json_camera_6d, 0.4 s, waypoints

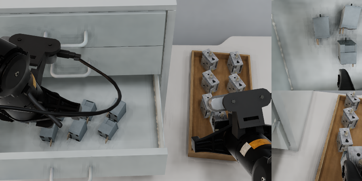R 160 55 765, -16 -29 94, 98 -14 12, 22. L -156 41 680, 3 35 94, 98 16 -9, 32. Camera 765, 1 -60 -80
{"right": {"position": [0.160, 0.055, 0.765], "rotation": [-0.098, -0.946, -0.310, 0.982, -0.142, 0.124], "gripper": 0.022}, "left": {"position": [-0.156, 0.041, 0.680], "rotation": [0.181, -0.924, 0.338, 0.983, 0.161, -0.087], "gripper": 0.032}}

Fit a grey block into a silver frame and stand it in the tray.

{"right": {"position": [0.160, 0.061, 0.768], "rotation": [-0.105, -0.951, -0.291, 0.981, -0.147, 0.127], "gripper": 0.000}, "left": {"position": [-0.156, 0.055, 0.697], "rotation": [0.157, -0.915, 0.372, 0.987, 0.137, -0.079], "gripper": 0.033}}
